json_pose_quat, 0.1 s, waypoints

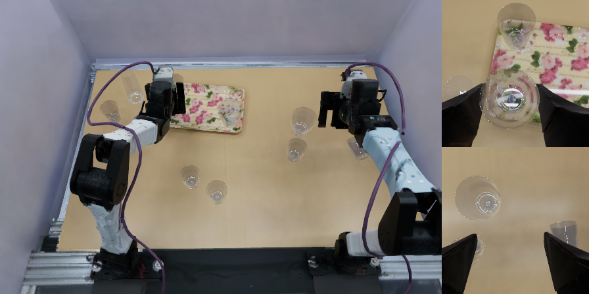R 389 -308 176, 76 -1 -65, -2 -100 -1, 82. L 511 204 113, 90 1 -45, 2 -100 0, 62. Camera -160 36 972, 49 0 -87, -2 -100 -1
{"right": {"position": [0.389, -0.308, 0.176], "rotation": [0.001, 0.909, -0.009, 0.417], "gripper": 0.082}, "left": {"position": [0.511, 0.204, 0.113], "rotation": [0.003, -0.850, -0.007, -0.527], "gripper": 0.062}}

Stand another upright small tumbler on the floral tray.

{"right": {"position": [0.389, -0.308, 0.177], "rotation": [0.001, 0.907, -0.009, 0.420], "gripper": 0.083}, "left": {"position": [0.517, 0.211, 0.122], "rotation": [0.004, -0.841, -0.014, -0.540], "gripper": 0.051}}
